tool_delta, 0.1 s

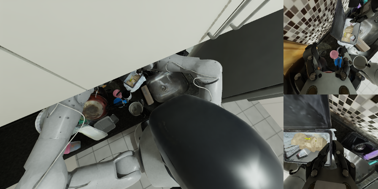R -41 708 407, -40 89 20, 55 6 83, 7. L -246 559 276, 26 70 67, 93 0 -36, 72. Camera 886, -1 97 26, 100 1 0

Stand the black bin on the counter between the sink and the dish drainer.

R500498502501500500493 L500500500500500500499
